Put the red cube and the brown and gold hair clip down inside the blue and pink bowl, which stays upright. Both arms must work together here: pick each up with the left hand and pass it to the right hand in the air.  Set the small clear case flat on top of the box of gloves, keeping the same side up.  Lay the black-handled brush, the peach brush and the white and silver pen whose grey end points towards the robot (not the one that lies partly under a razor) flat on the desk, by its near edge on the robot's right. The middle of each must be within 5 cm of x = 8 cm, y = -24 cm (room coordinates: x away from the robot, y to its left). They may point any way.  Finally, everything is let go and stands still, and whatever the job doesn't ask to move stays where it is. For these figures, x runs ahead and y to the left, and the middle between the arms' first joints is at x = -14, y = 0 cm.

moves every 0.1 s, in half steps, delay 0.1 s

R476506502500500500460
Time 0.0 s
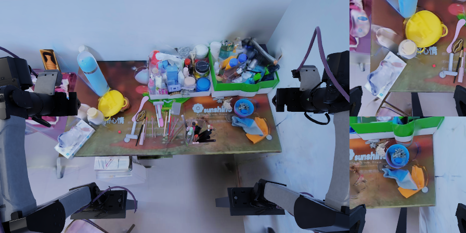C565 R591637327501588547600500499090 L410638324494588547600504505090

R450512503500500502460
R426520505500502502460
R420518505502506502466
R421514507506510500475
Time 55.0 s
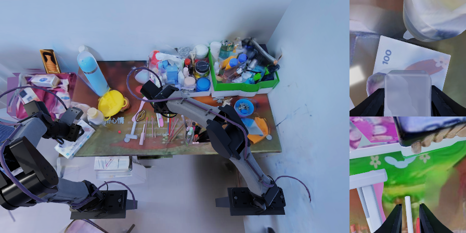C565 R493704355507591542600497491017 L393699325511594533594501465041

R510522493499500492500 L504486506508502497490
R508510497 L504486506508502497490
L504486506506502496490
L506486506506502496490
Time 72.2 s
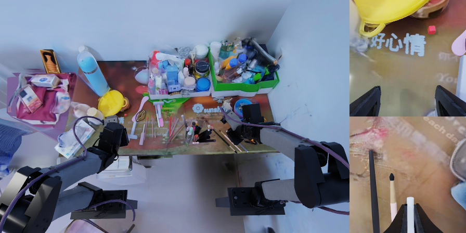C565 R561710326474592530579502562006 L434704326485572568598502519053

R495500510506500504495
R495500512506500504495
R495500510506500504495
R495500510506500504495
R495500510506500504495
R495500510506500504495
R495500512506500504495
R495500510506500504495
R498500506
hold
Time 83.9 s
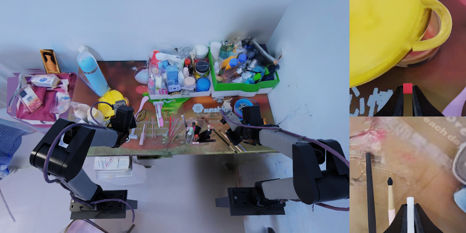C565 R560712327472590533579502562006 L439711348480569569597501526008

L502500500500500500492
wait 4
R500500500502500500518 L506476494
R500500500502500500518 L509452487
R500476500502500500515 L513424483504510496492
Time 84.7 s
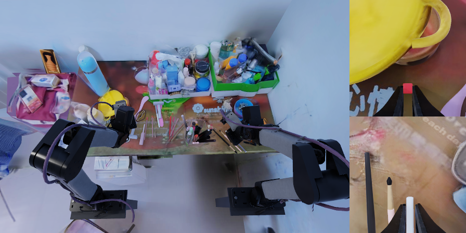C565 R561712327473590533579501561022 L440710346480570568597502525008

R498452500 L513406485508518495492
R493424508503494510500 L511422489510526493492
R489406521507488516500 L509444491506534494492
R485412519507482520500 L507466492504536496492
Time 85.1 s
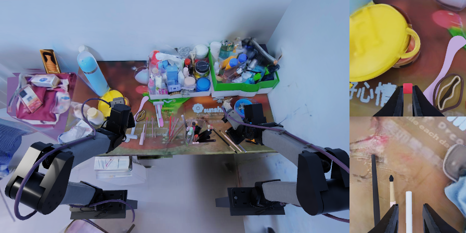C565 R561705328473590535579500561023 L442697344489566574598497518008

R475418514504476526500 L508466497506538494492
R465420514504470528500 L516456501512542493492
R461420517506470530500 L518450505514542493492
R454418523510468533500 L520446507516542493492
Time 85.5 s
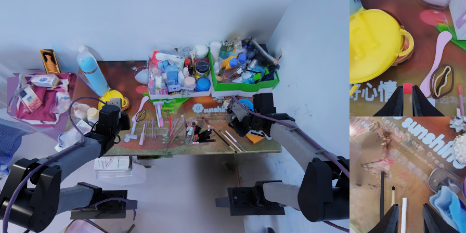C565 R559691333461585536573506568023 L441692342504565576600493501008

R448420523510468533500 L522444507517544491492
R446426523510468533500 L520446505517542491492
R440428524510468533500 L522444505517544491492
R434428524510468533500 L524442506519546491492
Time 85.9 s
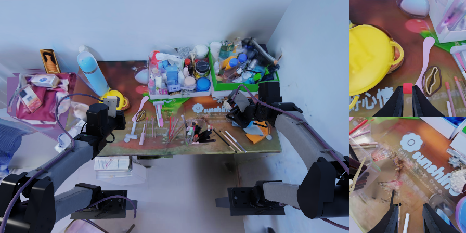C565 R553680338447577535564510576023 L441686342519562577598489485008

R434430524510470533500 L526440508519544491492
R426430523512468533500 L527430512521546491492
R415432518514466533500 L531418516525546490492
R415438517514468533500 L529416518527544490492
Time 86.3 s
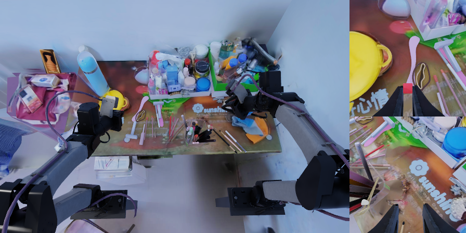C565 R545670343434568532554513583023 L443683341534559573594485468008

R409442516514468533500 L531416514527544490492
R407442520516468535500 L531418512527546490492
R406444522516470533500 L529420512527544490492
R403446520518470535500 L531422514527544490492
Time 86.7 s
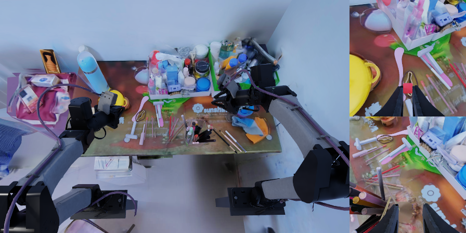C565 R535665345425560526542514589023 L445676342548553570587483454008

R399448517518472535500 L533428512525546490492
R401452516518472535500 L533434512523544489492
R399456515518472535500 L535434510523544489492
R397458517518470535500 L538436508523544489492
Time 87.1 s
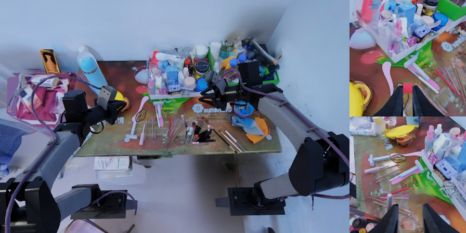C565 R520661347414548519529514595023 L450668343564545563575482437008

R399462515518472535500 L538438508523542489492
R397466511518470535500 L539442511525542488492
R397470509520470537500 L544444509525542488492
R401472508520470535500 L544448509523542487492
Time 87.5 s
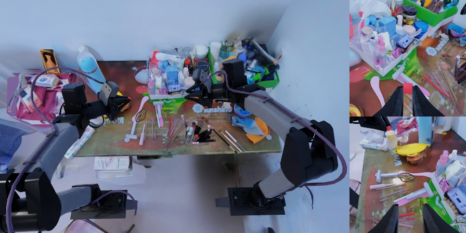C565 R507661348408538512518512598023 L454663344574539554564482425008

R403486506518472533500 L547450511525542488492
R408494504518474533500 L553454509525544488492
R412500502518476531500 L554460507523544487492
R438492500516482525500 L560466508525548486492
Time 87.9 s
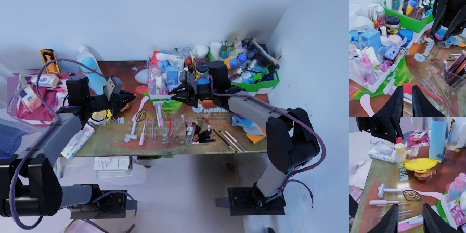C565 R493664349404527503506510599023 L460660346584533543550484415008

R464478500515486519500 L566472506527552484492
R482466501513490515500 L570484505527556484492
R488472499511492511500 L564492502527552484492
R490480497507492509500 L548490501525544484492
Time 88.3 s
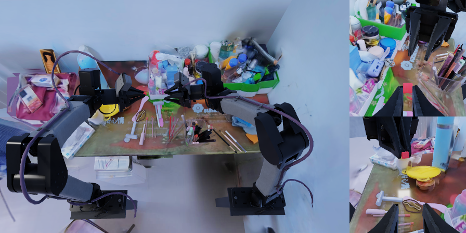C565 R488664349402521501503507600023 L471661348594526523526488404008

R490484497507492509500 L536494496521534485492
R490484495507492509500 L526494498519526487492
R490484495508492507500 L522496499517522487492
R492486495506492506500 L520496501515518489492
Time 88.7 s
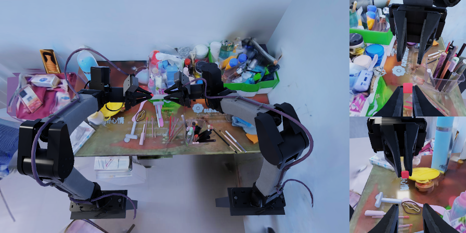C565 R488664350402520501503506600023 L476664348597523512515492401008

R492488495506492506500 L518494503513516489492
R492488495506492506500 L518492505513516489492
R492488495506492506500 L516490507515516489492
R490488495506492506500 L516492507515516489492
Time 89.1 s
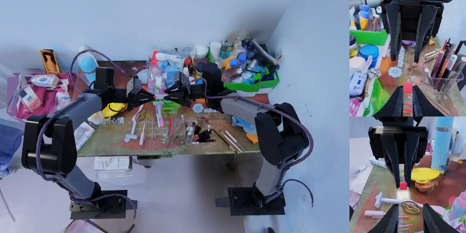C565 R488664350402520501503506600023 L478666348597522509511492401008

R492488495506492506500 L512490505513512489492
R492490495504492506500 L508488503509510491492
R492492497504494504500 L506484502509510491492
R492492497504494504500 L504484502509508491492
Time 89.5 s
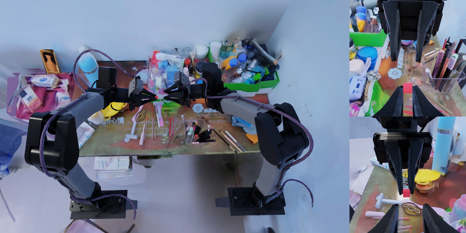C565 R488663349402519500501505600023 L479667348598521507508494400008

R492494497504494504500 L504484504509508491492
R494494498504494504500 L504484504509508491492
R494496498504494504500 L504484504509508491492
R494496498504494504500 L504484504507508490492
R494496498504496504500 L504484504507508490492
R494496500504496502500 L504484504507508490492
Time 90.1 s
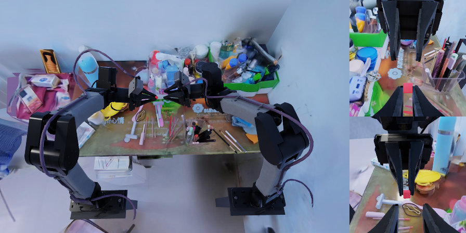C565 R488662349402519500501505600023 L479666348598521506508495400008

R494496498 L504486504507508490492
R494498498 L504484504507508490492
R494498498 L504484504509508491492
R494498498 L504484504507508490492
R494498498 L504484504507508490492
R494498498 L504484504507508490492
R494498498 L504484504507508490492
R494500498 L504486506507506490492
R496502498 L502488504507506492492
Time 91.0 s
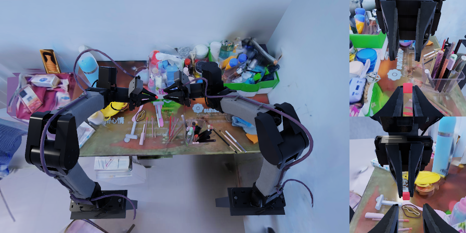C565 R488662349402518499500504600023 L480666348598519505506495400008

L502490502506504494492
L500492502504502496492
L500494504
L500494504
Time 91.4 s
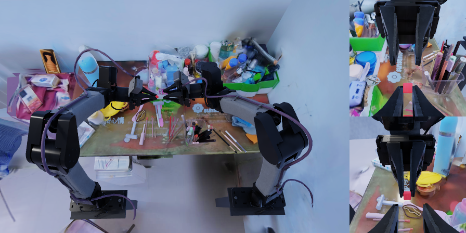C565 R487662349402518499500505600023 L480665348598518504505496400008

L500494504
L500494504
L500494504
L500494504
L500496502
